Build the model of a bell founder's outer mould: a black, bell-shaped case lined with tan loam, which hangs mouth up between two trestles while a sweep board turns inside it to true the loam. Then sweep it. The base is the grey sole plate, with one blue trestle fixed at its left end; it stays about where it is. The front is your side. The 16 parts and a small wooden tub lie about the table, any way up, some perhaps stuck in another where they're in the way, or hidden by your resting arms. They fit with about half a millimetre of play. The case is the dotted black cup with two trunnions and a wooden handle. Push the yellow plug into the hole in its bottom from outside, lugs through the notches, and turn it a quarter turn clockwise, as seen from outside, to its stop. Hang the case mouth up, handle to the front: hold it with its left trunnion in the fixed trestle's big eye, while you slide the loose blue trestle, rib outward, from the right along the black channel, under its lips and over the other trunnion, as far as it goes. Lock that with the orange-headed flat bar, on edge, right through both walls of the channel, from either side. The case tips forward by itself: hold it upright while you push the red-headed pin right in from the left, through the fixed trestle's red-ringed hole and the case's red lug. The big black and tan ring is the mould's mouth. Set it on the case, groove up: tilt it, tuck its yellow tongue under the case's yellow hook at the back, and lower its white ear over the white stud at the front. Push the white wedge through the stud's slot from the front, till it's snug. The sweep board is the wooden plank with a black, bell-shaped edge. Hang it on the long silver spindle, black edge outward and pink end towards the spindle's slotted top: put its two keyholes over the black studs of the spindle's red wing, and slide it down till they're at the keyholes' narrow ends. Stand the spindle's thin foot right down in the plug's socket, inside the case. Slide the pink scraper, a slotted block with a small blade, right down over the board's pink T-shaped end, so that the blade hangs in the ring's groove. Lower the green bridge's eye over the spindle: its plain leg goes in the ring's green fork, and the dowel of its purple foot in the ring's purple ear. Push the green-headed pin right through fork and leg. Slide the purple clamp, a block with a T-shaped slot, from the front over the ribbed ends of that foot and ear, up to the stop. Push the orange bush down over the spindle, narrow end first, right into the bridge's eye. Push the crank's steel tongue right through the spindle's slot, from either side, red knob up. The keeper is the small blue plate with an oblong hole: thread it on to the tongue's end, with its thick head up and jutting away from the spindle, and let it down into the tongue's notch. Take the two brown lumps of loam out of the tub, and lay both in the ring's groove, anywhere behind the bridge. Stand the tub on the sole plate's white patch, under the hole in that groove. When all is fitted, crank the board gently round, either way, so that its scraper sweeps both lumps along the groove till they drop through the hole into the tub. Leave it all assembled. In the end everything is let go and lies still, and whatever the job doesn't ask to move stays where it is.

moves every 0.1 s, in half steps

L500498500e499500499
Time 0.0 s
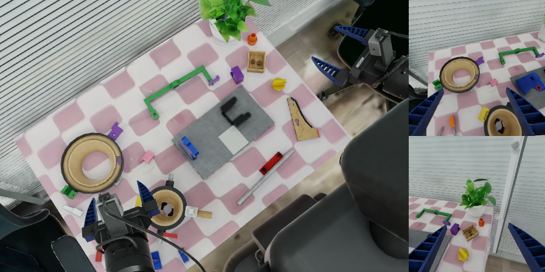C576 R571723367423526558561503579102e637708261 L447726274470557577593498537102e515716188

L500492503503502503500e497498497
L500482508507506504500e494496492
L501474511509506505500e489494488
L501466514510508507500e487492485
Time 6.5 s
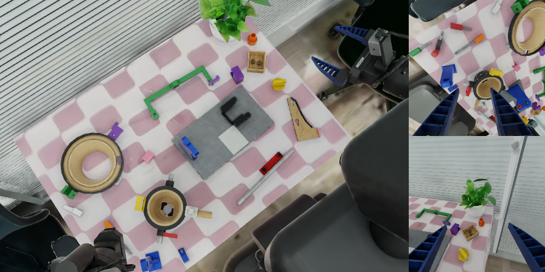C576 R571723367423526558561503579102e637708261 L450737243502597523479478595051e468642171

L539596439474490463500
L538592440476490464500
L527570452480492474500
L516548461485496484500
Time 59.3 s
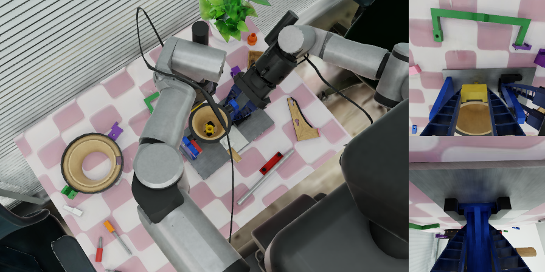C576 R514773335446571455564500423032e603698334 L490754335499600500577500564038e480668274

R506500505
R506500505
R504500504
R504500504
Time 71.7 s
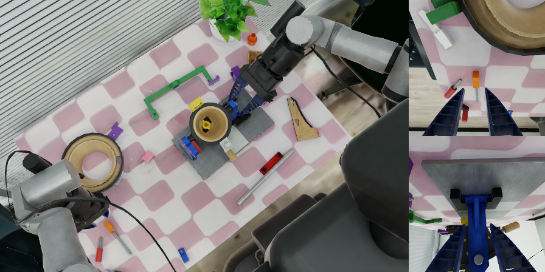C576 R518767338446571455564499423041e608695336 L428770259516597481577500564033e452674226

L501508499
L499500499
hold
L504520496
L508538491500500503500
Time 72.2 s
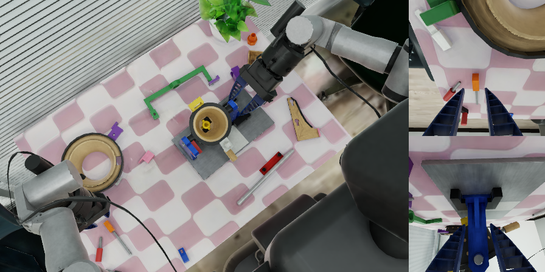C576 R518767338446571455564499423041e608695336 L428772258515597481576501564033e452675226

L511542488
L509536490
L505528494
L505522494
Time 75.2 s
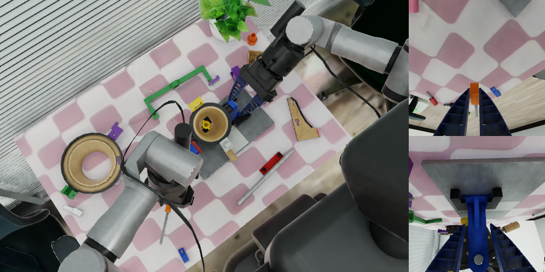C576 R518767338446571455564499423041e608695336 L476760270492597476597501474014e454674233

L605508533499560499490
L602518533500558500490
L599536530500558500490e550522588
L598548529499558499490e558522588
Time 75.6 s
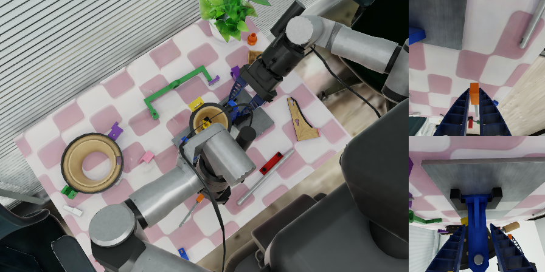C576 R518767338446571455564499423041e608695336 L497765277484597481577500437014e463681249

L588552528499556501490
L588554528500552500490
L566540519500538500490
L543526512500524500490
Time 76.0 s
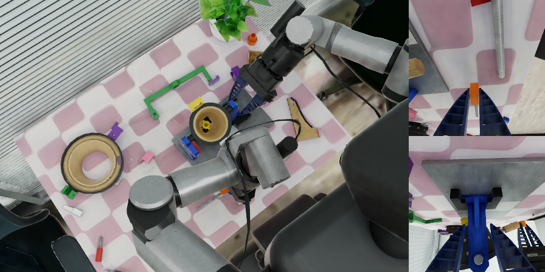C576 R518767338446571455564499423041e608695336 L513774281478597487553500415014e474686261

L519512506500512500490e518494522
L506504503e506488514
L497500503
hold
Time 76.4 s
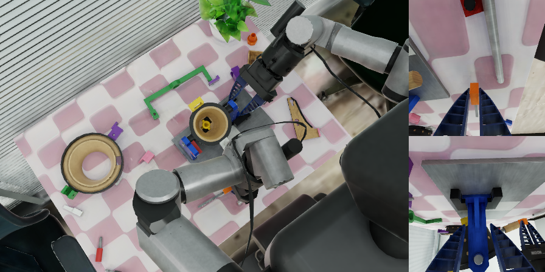C576 R518767338446571455564499423041e608695336 L514776282478597487550500414014e476686263

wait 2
L501510499
L503522497499498499490
L501524496
L500518497
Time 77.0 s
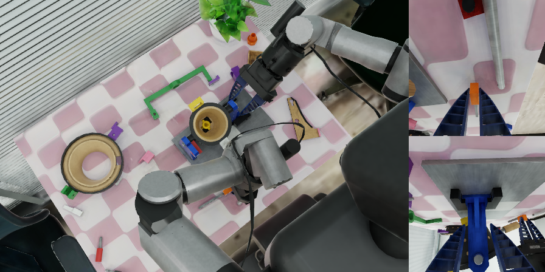C576 R518767338446571455564499423041e608695336 L514779282479597487551499414014e477687263

L501512499
L500510500
L500506500
hold
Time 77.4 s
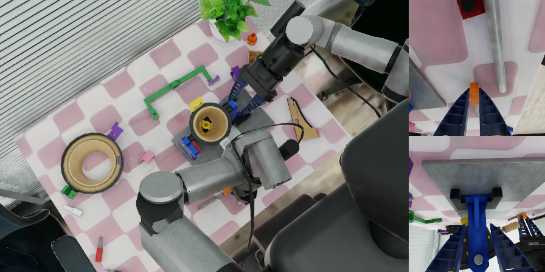C576 R518767338446571455564499423041e608695336 L514781282479597487551499414014e477688262

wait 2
L500500500500500500514
L500500500500500500511
L500500500500500500508
hold
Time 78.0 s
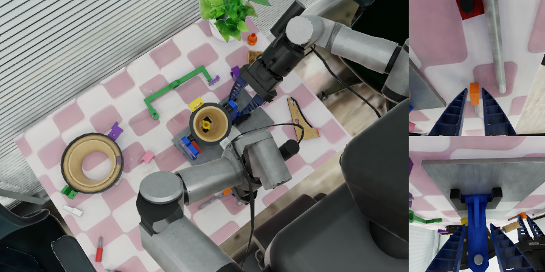C576 R518767338446571455564499423041e608695336 L514781282479597487551499414023e477688263

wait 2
L504486501
L507474504
L513450509
L515432511
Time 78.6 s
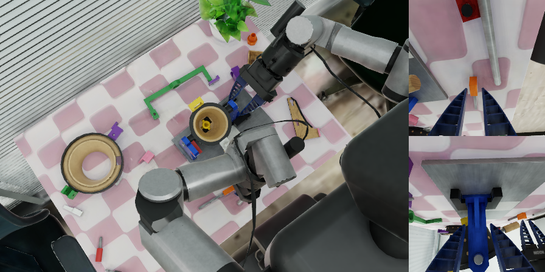C576 R518767338446571455564499423041e608695336 L516774282479597486551499414023e477686264

L509454511
L502484507e501482511
Le500488508
hold
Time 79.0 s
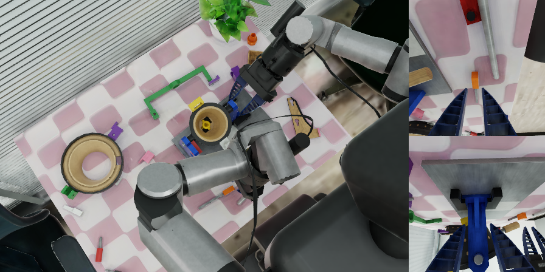C576 R518767338446571455564499423041e608695336 L517770283479597487551499414023e477682266

hold
hold
R516500501503492503491 L484496488
R530500500507482507491 L469492477
R559502500516466512494 L440488456
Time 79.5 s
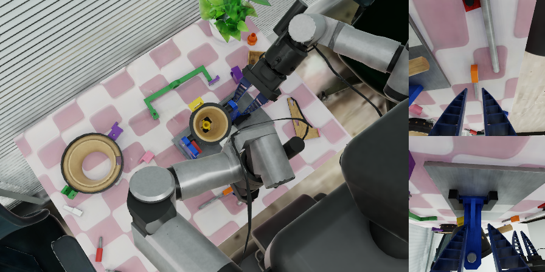C576 R522767338448571452572506431032e610695336 L512769280479597487551499414023e472680262

R581502497522454514500 L420482439
R593500498525448517500 L406480428e423452425
R595498497526444518500 L404478427e426448414
R581502485525446517500 L401476427
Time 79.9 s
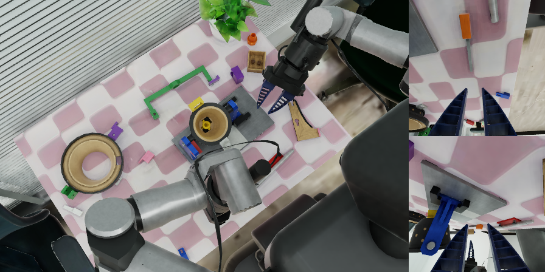C576 R541767337459575448590527467031e617692337 L493764266479597487551499414023e458671246

R565504473525446517500 L403478426
R537504447525446517500 L404478424
R516504428526446516500 L401478424
R499502415525444517500 L401478424e485442370
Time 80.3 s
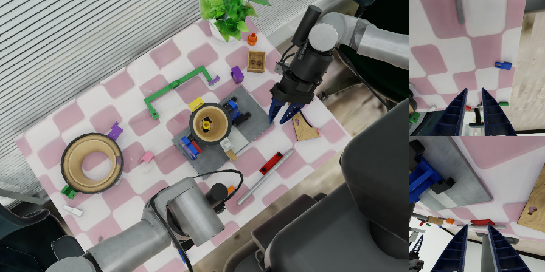C576 R548768326470580449591540510031e623692336 L473760251479597487550499413023e449658222

R497504414524444519500 L403478423e499442373
R494504411525444520500 L407478427
R494504411524444519500 L409478431
R493502410524444519500 L431484445
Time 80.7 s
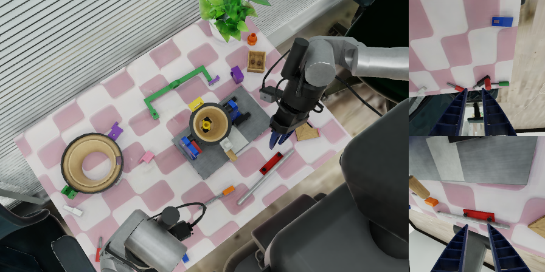C576 R547769309479587454573545552031e623693335 L455756237479597487550499413023e451647201

R491500411524444519500 L453490463
R490500407524442521500 L479496484
R492500407524442519500 L491498492
R493500410524442519500
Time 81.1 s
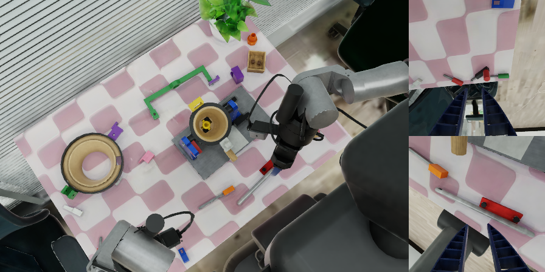C576 R546770292484592464539539583031e618697333 L451755234479597487551499414023e453643196

R489500414524444519500
R467500435524442519500
R444498455524440519500
R418498483528442520500
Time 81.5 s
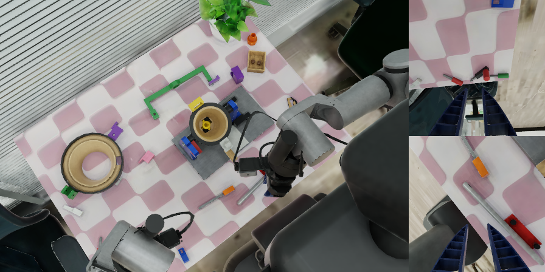C576 R538771281484595474495525597031e604700332 L451755234479597487551499414023e453643196

R406498496528442520500
R404498505526444518500
R405500506526446518500
R428500505519460515500
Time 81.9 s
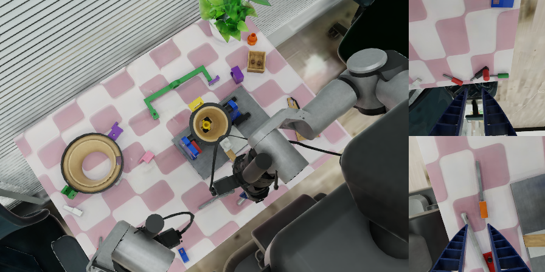C576 R520770282479597485456505590031e585697330 L451755234479597487551499414023e453643196

R452500502513474509500
R476500503507488504500
R490498499
hold
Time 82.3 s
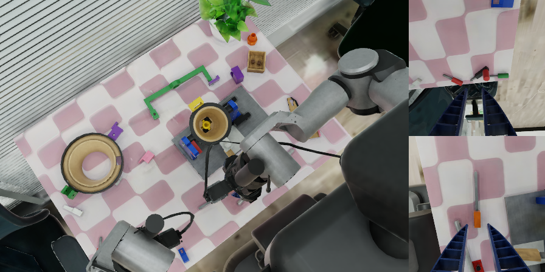C576 R515770282478597487449499586031e581696330 L451755234479597487551499414023e453643196

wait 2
R503512500
R506522503503498497500
R503530500
R494532497
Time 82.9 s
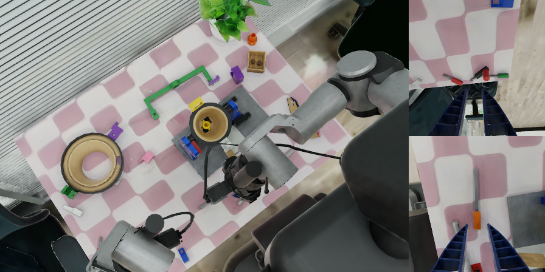C576 R515775283479597488448499585031e580696328 L451755234479597487551499414023e453643196

R494532495
R494532495
R494528495
R497522497
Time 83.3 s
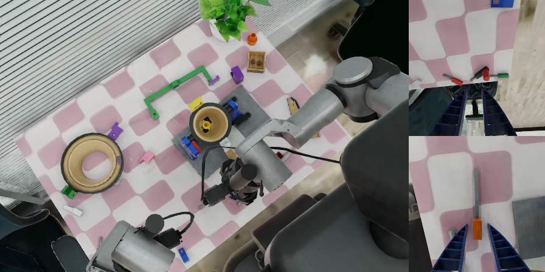C576 R514780282479597488448499585031e580698326 L451755234479597487551499414023e453643196

R497514497
R497510497
R499506499499500501469
R500504500499500501469
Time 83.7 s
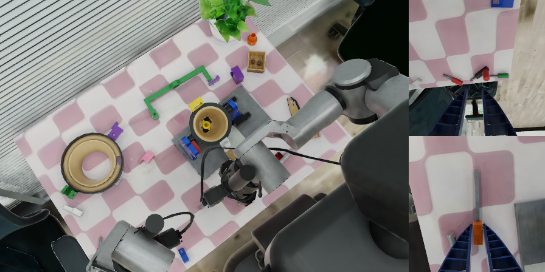C576 R514782281479597488448499585016e579699325 L451755234479597487551499414023e453643196

R501502501500500500483
R501500501500500500487
R501500501500500500487
R501502501500500500487
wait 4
R501492501
R501484501
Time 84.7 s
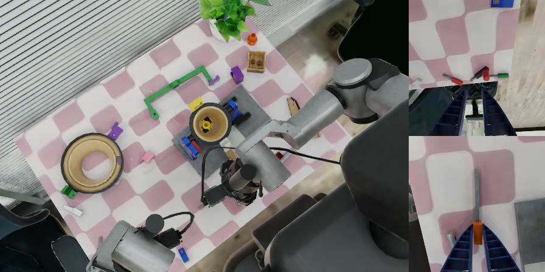C576 R514781282479597488448500585014e580698326 L451755234479597487551499414023e453643196

R500456500500508500490
R497434500501514501490
R494404497500526503490
R496384499499538501490
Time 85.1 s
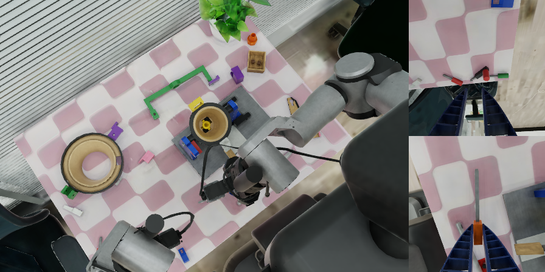C576 R515767282478597492463500593014e579695328 L451755234479597487551499414023e453643196

R500382506497542503490
R508390512499546504490e480458525
R535428539499548504490e515460543
R556460569502546504490
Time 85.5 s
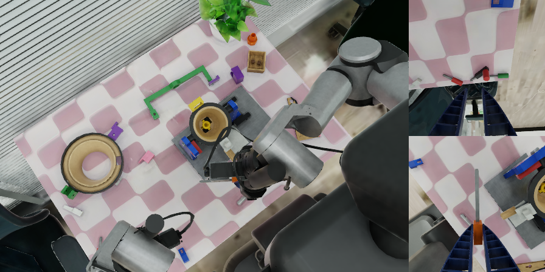C576 R520749288475597499498501600014e580689334 L451755234479597487551499414023e453643196

R579488585500550500490
R584496586497552500490e598468553
R587500589497554500490e605456551
R584500592500550500490
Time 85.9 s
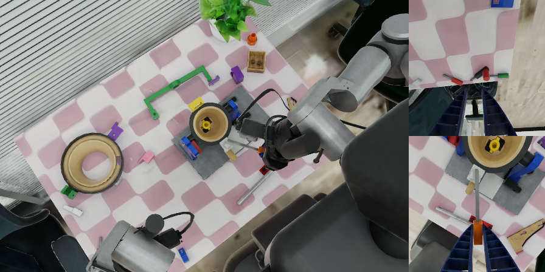C576 R537748305476597507535502594014e599685343 L451755234479597487551499414023e453643196

R566530567500550500490
R548558549500552500490
R529594518496548499490e533532479
R514618505497548497490e513548468
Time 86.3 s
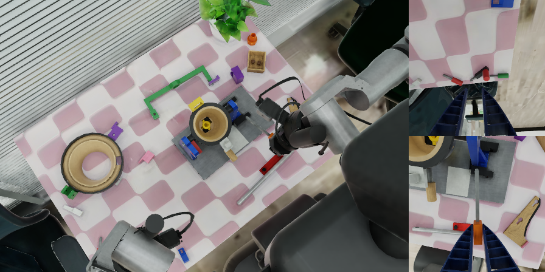C576 R544762315479597515567503574014e611688341 L451755234479597487551499414023e453643196

R510610495497534497490
R507592490497520497490
R504560496499510499490
R504536496
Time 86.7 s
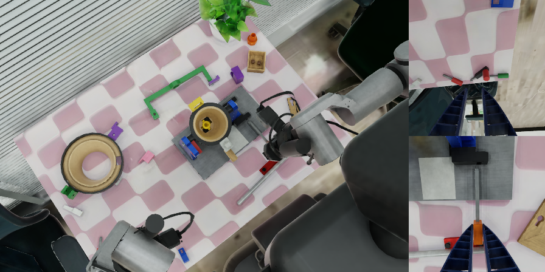C576 R545778314482597516576503564014e612695336 L451755234479597487551499414023e453643196

R500514500
R499504499
hold
hold
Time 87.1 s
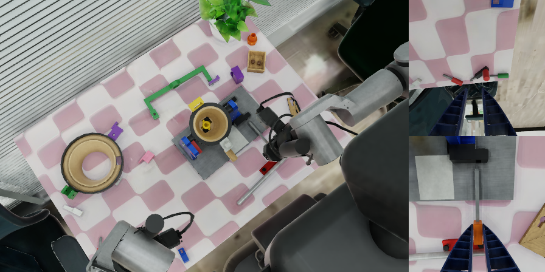C576 R545779314482597516576503564014e612696335 L451755234479597487551499414023e453643196

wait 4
R500500506503500500490
R500500508504500501490
R499500507
R496500507
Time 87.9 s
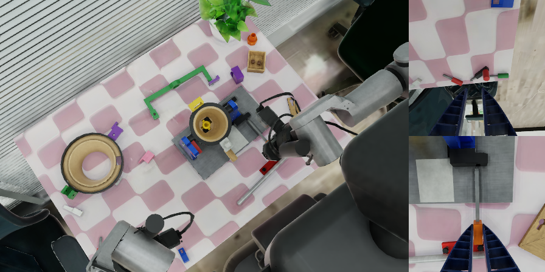C576 R545779315482597518576503565014e612696335 L451755234479597487551499414023e453643196

R497502506
hold
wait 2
R499498501
R496498504
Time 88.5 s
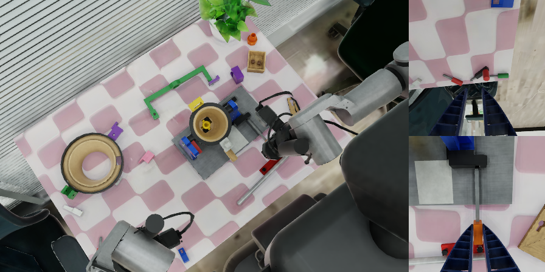C576 R544779316482597518576503565014e612696335 L451755234479597487551499414023e453643196

R495500506
R495500509
R495500506
R495498506
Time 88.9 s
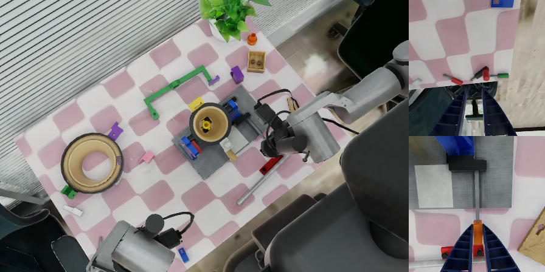C576 R543779317482597518576502564014e611695336 L451755234479597487551499414023e453643196

R495500506
R493500507
R492498509
R490498508
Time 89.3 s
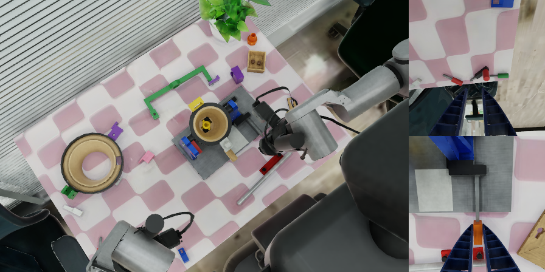C576 R542779319482597518576502564014e610695336 L451755234479597487551499414023e453643196

R490500508
R492500509
R492500509
R490500508
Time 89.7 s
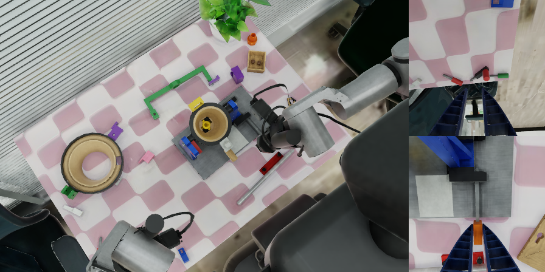C576 R541779320482597518576502564014e610695337 L451755234479597487551499414023e453643196

R492498506
R492498506
R490500508
R490500508
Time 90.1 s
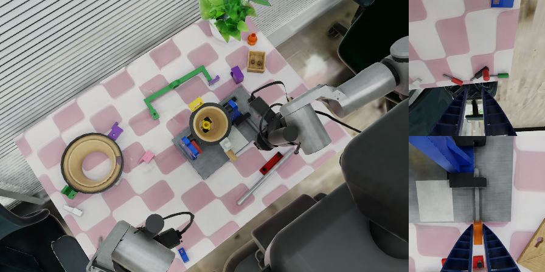C576 R539779322482597518576502564014e609694337 L451755234479597487551499414023e453643196

R492498506
R492498506
R490498508
R490500508
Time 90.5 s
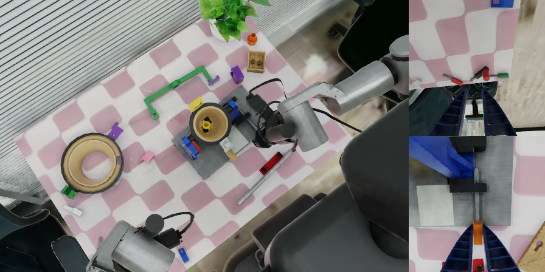C576 R538779324482597518576502564014e608694337 L451755234479597487551499414023e453643196

R492500506
R492498506
R492498506
R490500508
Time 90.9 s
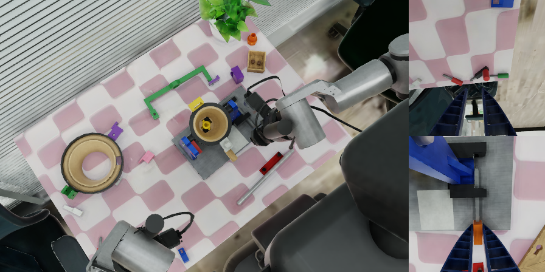C576 R537779325482597518576502564014e607693338 L451755234479597487551499414023e453643196

R492500506
R492498506
R492498506
R490500508
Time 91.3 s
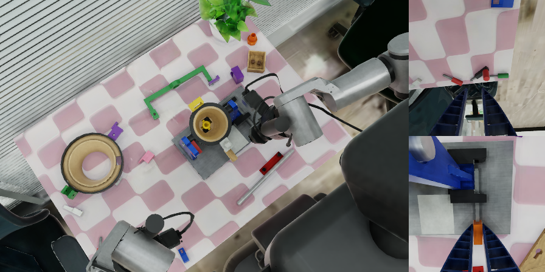C576 R536779327482597518576502564014e606693338 L451755234479597487551499414023e453643196

R492500506
R492498506
R492498506
R492500506
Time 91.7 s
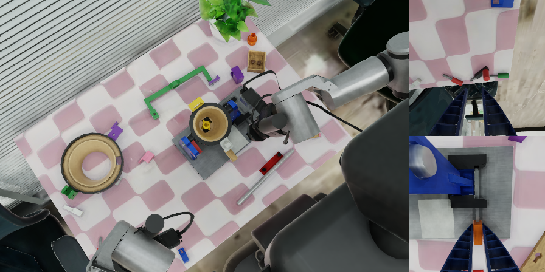C576 R534779328482597518576502564014e605693338 L451755234479597487551499414023e453643196

R493500505
R493500505
R493500505
R493500505
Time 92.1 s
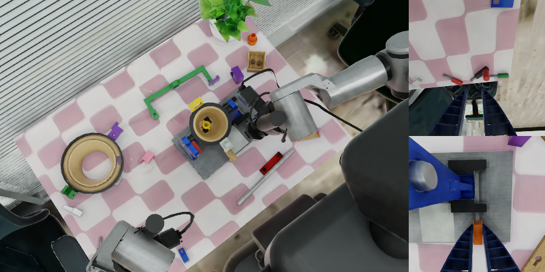C576 R533779329482597518576502564014e605693338 L451755234479597487551499414023e453643196

R493500505500500503490
R493500505
R492500506
R492498506
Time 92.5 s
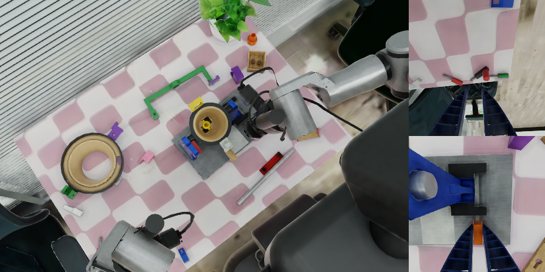C576 R533779330481597518576503564014e605692338 L451755234479597487551499414023e453643196

R500500500
R500500500
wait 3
R497498503
R493498507
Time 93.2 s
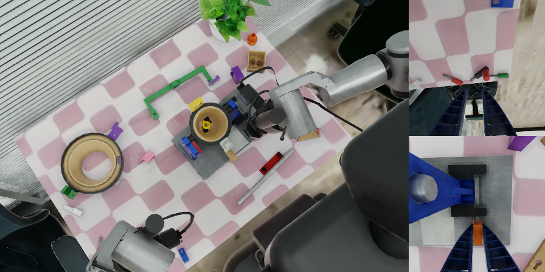C576 R532779331481596518576503564014e605692338 L451755234479597487551499414023e453643196

R493498510
R492498509
R493498507
R492498509
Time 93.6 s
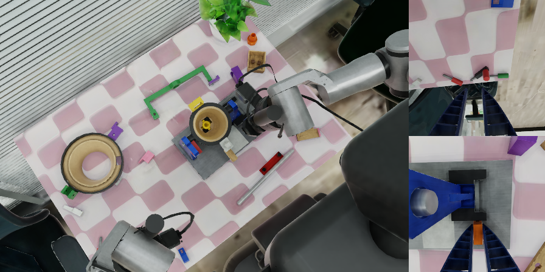C576 R531779332481596518576503564014e604692339 L451755234479597487551499414023e453643196

R492498509
R495498506
R496498504
R496498504
R496498504
R496498504
R496498504
R496498504
R496498504
R496498504500500500514
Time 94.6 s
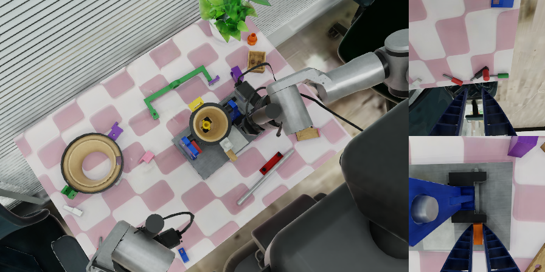C576 R531779332481597518576503565015e603692339 L451755234479597487551499414023e453643196

R497498503500500500509
R497498503501500501506
hold
hold
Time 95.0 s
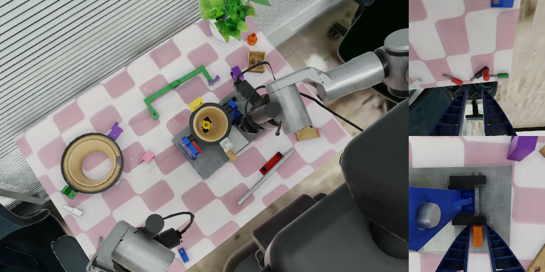C576 R530779333481596518576503565023e603691339 L451755234479597487551499414023e453643196

hold
R504490496
R507480495
R510462495
R510446495
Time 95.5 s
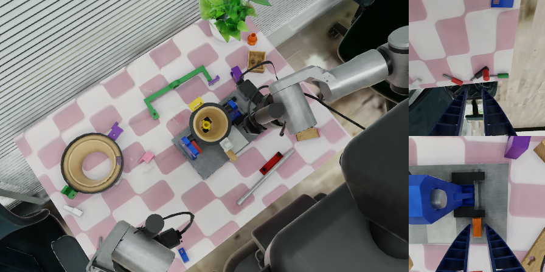C576 R532774332481596518576503565023e604690340 L451755234479597487551499414023e453643196

R503462497
R500486500
hold
hold
